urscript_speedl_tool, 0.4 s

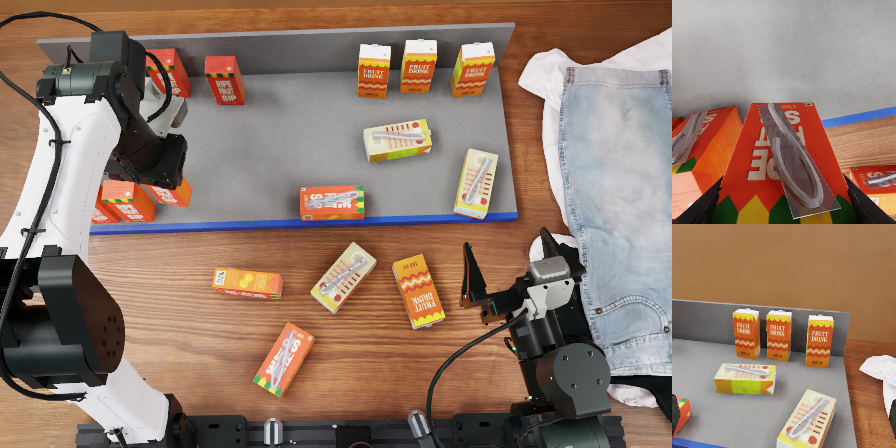R 203 702 201, -20 2 98, 98 0 20, 93. L -263 758 320, 0 100 3, 98 1 -18, 46. Camera 901, -2 95 31, 100 2 0

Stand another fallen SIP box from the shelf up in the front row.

speedl(in_tool([0.000, 0.000, 0.000, 0.00, 0.00, 0.00]), a=5) # right
rq_move(1) # right
speedl(in_tool([0.002, -0.002, 0.062, 0.02, 0.02, -0.05]), a=5) # left
rq_move(147) # left
